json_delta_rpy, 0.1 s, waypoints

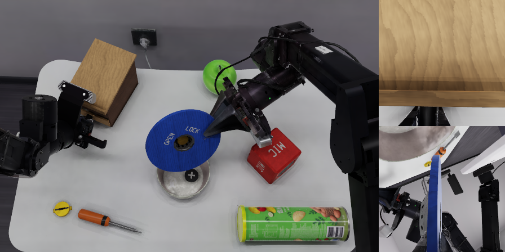R 344 -50 155, -44 79 -42, -87 -25 43, 9. L 422 214 28, 64 -29 -71, -41 -91 -1, 14. Camera 7 0 865, 43 -2 -90, 0 -100 2

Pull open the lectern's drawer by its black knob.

{"right": {"position": {"x": -11.3, "y": 2.3, "z": 2.0}, "rotation": {"roll": -8.0, "pitch": 15.9, "yaw": -7.2}, "grip": 0.00}, "left": {"position": {"x": -17.4, "y": 7.0, "z": -2.1}, "rotation": {"roll": 0.2, "pitch": 0.7, "yaw": 0.1}, "grip": 0.06}}
